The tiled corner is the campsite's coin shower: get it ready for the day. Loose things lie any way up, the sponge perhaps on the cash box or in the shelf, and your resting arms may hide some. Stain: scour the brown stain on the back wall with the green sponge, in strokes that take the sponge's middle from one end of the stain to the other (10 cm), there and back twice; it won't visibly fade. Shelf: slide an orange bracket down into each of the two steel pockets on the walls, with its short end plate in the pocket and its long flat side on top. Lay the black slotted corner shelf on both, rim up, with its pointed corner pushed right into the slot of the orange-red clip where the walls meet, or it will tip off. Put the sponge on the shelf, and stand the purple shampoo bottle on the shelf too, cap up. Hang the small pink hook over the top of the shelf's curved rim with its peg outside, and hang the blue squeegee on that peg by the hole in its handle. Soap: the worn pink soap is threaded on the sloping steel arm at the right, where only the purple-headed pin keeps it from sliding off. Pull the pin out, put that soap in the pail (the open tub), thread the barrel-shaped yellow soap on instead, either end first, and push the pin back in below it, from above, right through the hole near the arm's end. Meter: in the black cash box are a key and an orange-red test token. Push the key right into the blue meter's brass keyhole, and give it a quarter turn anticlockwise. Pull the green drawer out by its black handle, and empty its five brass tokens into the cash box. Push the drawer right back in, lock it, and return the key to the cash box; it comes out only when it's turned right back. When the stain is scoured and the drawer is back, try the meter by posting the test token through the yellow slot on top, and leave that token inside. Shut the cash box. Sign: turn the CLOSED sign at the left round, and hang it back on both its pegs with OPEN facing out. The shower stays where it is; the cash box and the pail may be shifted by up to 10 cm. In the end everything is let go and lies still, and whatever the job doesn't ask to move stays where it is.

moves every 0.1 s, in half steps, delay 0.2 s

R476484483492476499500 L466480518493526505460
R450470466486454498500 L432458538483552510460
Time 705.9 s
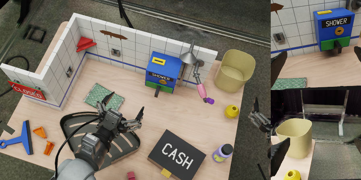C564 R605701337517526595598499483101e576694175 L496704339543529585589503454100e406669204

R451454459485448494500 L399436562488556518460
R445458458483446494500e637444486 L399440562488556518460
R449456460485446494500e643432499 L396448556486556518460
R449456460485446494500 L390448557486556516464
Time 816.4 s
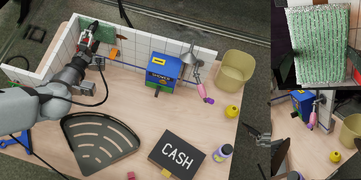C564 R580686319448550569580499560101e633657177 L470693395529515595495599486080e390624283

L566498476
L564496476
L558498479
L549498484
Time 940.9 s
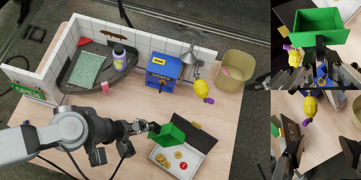C564 R582684339446583515570534563059e623572252 L515708316572562530435576499012e382630262

L446508482481464488490
L456512483480466486490
L468512486478466482490
L473514491478466482490
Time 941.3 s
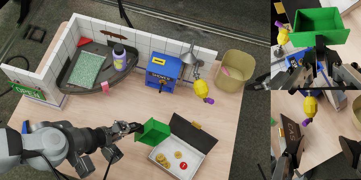C564 R582684339446583515570534563059e623572252 L502707315569559542447581472012e380606265

L481512494478466482490
L485512496478466482490
L493510495480466480490
L495512495480466480490
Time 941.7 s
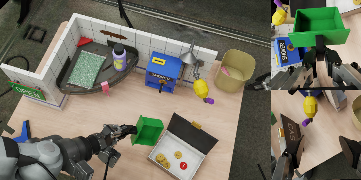C564 R582684339446583515570534563059e623572252 L497709314564557551472579446012e381605266

L498512496477468478490
L500512498477468478490
L500512500479466478490
L504512500479466478490
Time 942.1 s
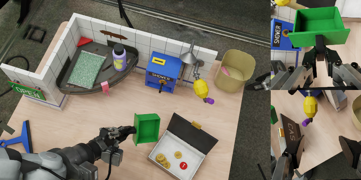C564 R582684339446583515570534563059e623572252 L496711314560556557496573432012e380611264

L506512499479468478490
L506510499479468478490
L506512501479466478490
L510510503479466476490
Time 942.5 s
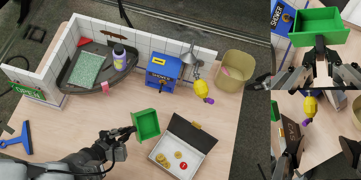C564 R582684339446583515570534563059e623572252 L496713315554556563525560424012e379621260

L511510505481466476490
L511510507483466478490
L513514509481466478490e514580450
L513514511481466476490e520582445
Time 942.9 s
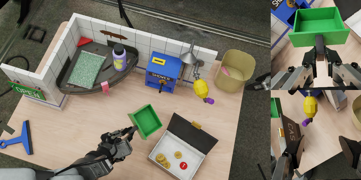C564 R582684339446583515570534563059e623572252 L498716316547558567553542427012e380634254

L512516517485464476490
L516518518485464478490
L525522523487462477490
L534520532491462477490
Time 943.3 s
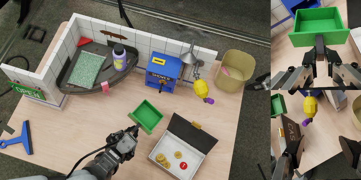C564 R582684339446583515570534563059e623572252 L501719318539559571576522439012e386652244

L543528537493462477490
L546530545495462478490
L540522554496476486490
L531512563497490494490
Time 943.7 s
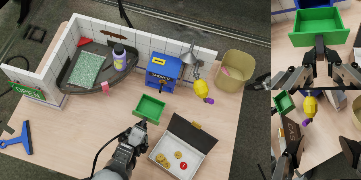C564 R582684339446583515570534563059e623572252 L508724325528558577593505463012e400673235

L513502545
L504498518
hold
hold
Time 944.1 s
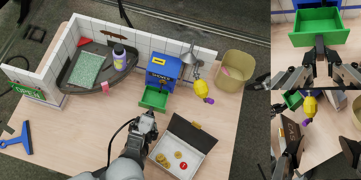C564 R582684339446583515570534563059e623572252 L513726334524558578595501470012e412683236

L502498504
L503496506500502502490
L503494510
L503496512
L504498514e501500524
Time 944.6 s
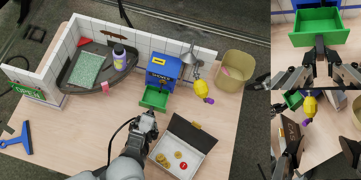C564 R582684339446583515570534563059e623572252 L513726334524558578595501469012e412683237

L504498516e499500528
L504498516
L504500514
L504502514
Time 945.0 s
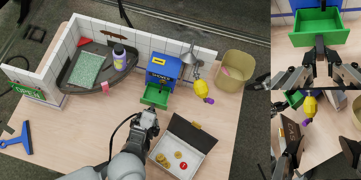C564 R582684339446583515570534563059e623572252 L514725337524558578595501469012e412684240

L506500515
L504500514e501498524
L504500514e497496527
L504498514
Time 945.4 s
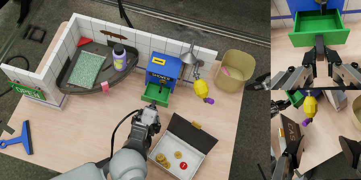C564 R582684339446583515570534563059e623572252 L515725340524558578595501469012e414684242

L503500512
L501500512
L504500514
L504500514e501496524
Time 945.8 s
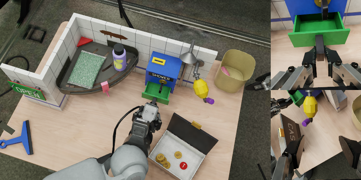C564 R582684339446583515570534563059e623572252 L516725342524558578595501469012e414684246

L504500514e499496528
L504498516
L504500514
L504500514
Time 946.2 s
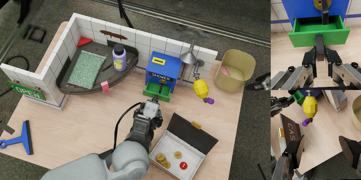C564 R582684339446583515570534563059e623572252 L517725345524558578595501469012e414684249

L504500514
L503500512e501496522
L504500514e499494524
L504498516
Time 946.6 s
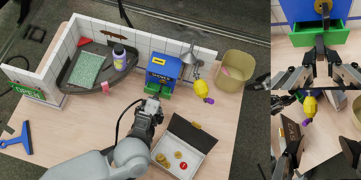C564 R582684339446583515570534563059e623572252 L517725347524558578595501469012e415684251

L504500514
L503500512
L504500514
L503500512e501494522
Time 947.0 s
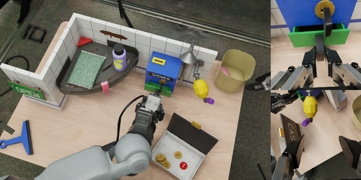C564 R582684339446583515570534563059e623572252 L518725350524558578595501469012e416684255

L503500512e501494522
L503498512
L501500510
L501500508
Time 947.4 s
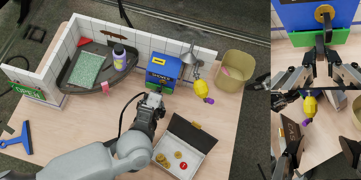C564 R582684339446583515570534563059e623572252 L519725352524558578595501469012e416683258

L503500508
L503500508
L503500508e498492520
L500500500
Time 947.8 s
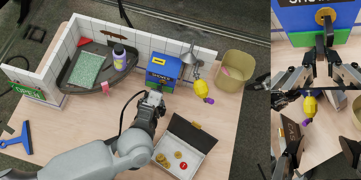C564 R582684339446583515570534563059e623572252 L519725353524558578595501469012e417683259

L500500500
hold
hold
L500500502500500500517
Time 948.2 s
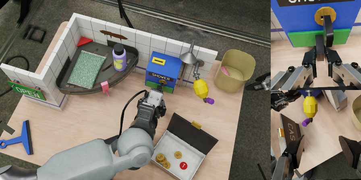C564 R582684339446583515570534563059e623572252 L519725353524558578595501469012e416682260

L500500502500500500517
L500500500500500500514
L500500500500500500505
L500502500
L500502498
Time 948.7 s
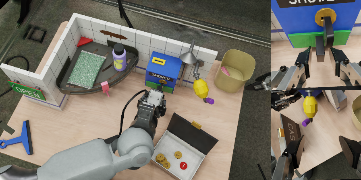C564 R582684339446583515570534563059e623572252 L519725353524558578595501469027e416682260

hold
L494486481
L487472461
L486470453493500477512
L487476455489500455512
L476480469490498447508
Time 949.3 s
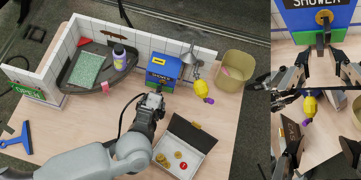C564 R582684339446583515570534563059e623572252 L519722349526558577595497469029e413680258

L479486472487498443500
L478490480487494443500
L480488486487490443500
L483492492485488443500
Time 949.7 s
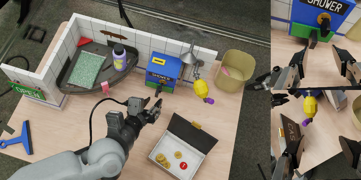C564 R582684339446583515570534563059e623572252 L517716342551546573583451473039e398670247

L484492498486488445500
L486494504486488445500e511516438
L491496505487486443500e527530436
L493504513487486441500
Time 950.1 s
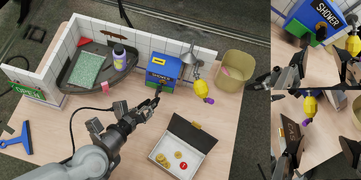C564 R582684339446583515570534563059e623572252 L516712341562528573555418485039e397669237

L498510516485488443500
L503514524485488443500
L509514525487488441500
L502514518492492469500
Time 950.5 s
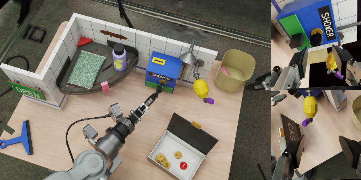C564 R582684339446583515570534563059e623572252 L517711343564509576519402495039e403675229

L497512508497496494500
L498502504e507504493
hold
hold
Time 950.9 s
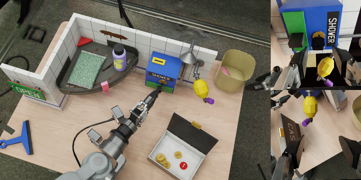C564 R582684339446583515570534563059e623572252 L518712346562500579500400500039e411682225

L498504498
L498504498
hold
hold
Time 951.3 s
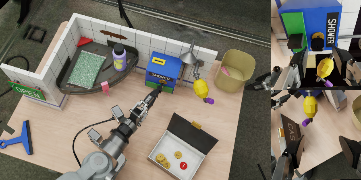C564 R582684339446583515570534563059e623572252 L517712346562500579500400500039e412682225

hold
L507502509
L514502516
L518498518
L513500511
L509500509
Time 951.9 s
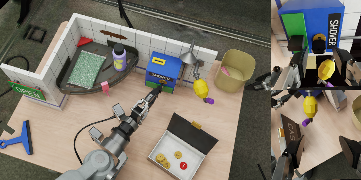C564 R582684339446583515570534563059e623572252 L519712348561500579500400500039e413683226

L509500509
L513500511
L513500511
L511500511
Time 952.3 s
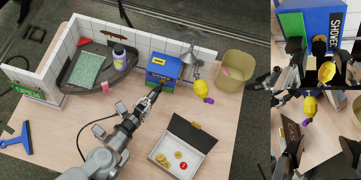C564 R582684339446583515570534563059e623572252 L520712350561500579500400500039e414685228

L509500507
L506500503
hold
L502500500500502500461
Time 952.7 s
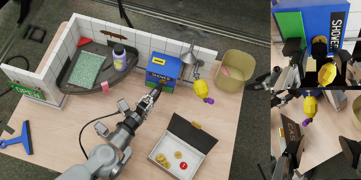C564 R582684339446583515570534563059e623572252 L522712352561500579500400500039e416686229

L502500500500502500461
L500500502500500502473
L500500502500500500475
L500500500500500500475
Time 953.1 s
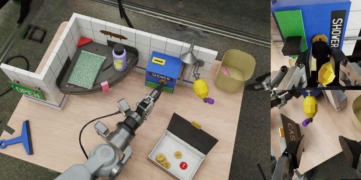C564 R582684339446583515570534563059e623572252 L523713352562500578500400500026e416686230

L500500500500500500475
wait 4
L500500500507500523490
L500500500515500545490
L502500500516500550490
L502500500516500550490
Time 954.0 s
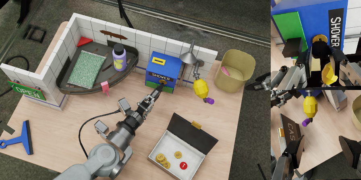C564 R582684339446583515570534563059e623572252 L522713352561506579517402495026e413684232

L502500500516500550490
L502500500516500550490
L504500500516500549490e495496525
L504500500516502549490e501500522
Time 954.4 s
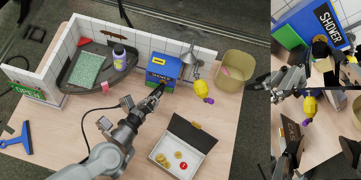C564 R582684339446583515570534563059e623572252 L522713352557518580549414484026e409681237

L504500500516502550490
L504500500516500550490
L504500500516500549490
L504500500514502551490
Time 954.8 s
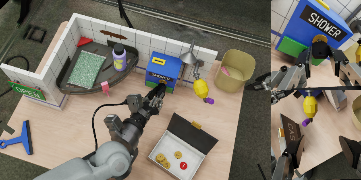C564 R582684339446583515570534563059e623572252 L522713352548527583577441475026e409681242

L506502499514500551490
L506502499516500549490
L506502499513502541490
L506502499510502535490
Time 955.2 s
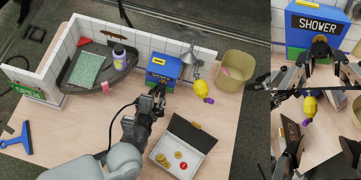C564 R582684339446583515570534563059e623572252 L521713352536534587593478470026e412682248

L504504500510500533490e525516507
L506504499512500533490e527516505
L506504499506500519490
L506504499
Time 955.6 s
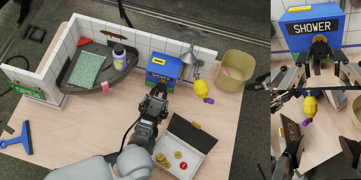C564 R582684339446583515570534563059e623572252 L521713352525534591595510470026e416685251

L504504500
L504504500
L504504500
L504504500
L504504500
L504504500
L504504498495502491490
L504504496494502483490
L501504492495502489490
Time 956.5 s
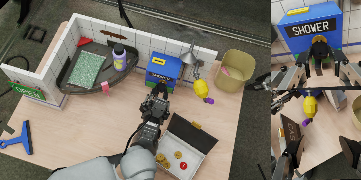C564 R582684339446583515570534563059e623572252 L522713352525534591595511470026e417685252

L498504486
L498504486
L498504484
L498504482
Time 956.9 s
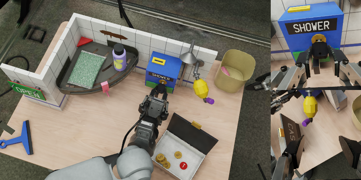C564 R582684339446583515570534563059e623572252 L521713351527534590595504469026e415684250

L498504484
L498504486
L498504484
L498504484
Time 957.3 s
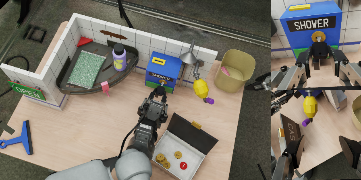C564 R582684339446583515570534563059e623572252 L521713349527534590595504469026e414684249

L498504484
L496502484
L496502486
L499500492
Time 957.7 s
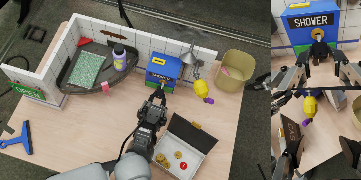C564 R582684339446583515570534563059e623572252 L520713346528535590595504469026e413683248

hold
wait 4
L469496461502506504490
L441492422505512507490
L415496407504524516490
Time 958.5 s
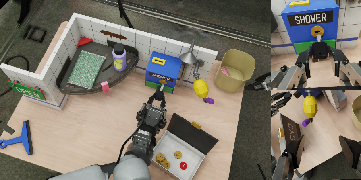C564 R582684339446583515570534563059e623572252 L517712343528534590595505468026e407677247

L401490413503534522490
L411494428504544532490
L434500437504550538490e426304559
L458508455505552542490e461336561
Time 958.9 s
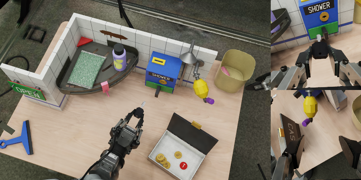C564 R582684339446583515570534563059e623572252 L501712327541536584586517451026e388654248

L480514464503552542490
L495512474503552542490
L502514482505552542490
L519512488507550541490
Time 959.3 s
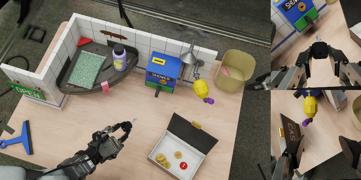C564 R582684339446583515570534563059e623572252 L494714317558549565552540424026e379622259

L529514489505548544490
L569510490507544541490
L600510496511542539490
L631504499511530527490
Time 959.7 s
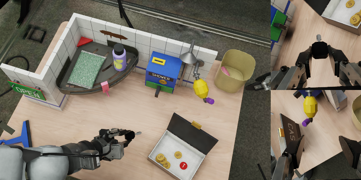C564 R582684339446583515570534563059e623572252 L498720311558569544504551414026e381619263

L637506504511520523490
L606532496505514511490
L564556499502506504490
L516580500499502506490
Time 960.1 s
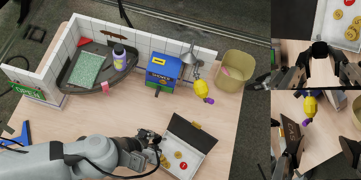C564 R582684339446583515570534563059e623572252 L521724310550578537474555421026e392657261

L504578498
L494548503e510524469
L496522496e507518475
hold
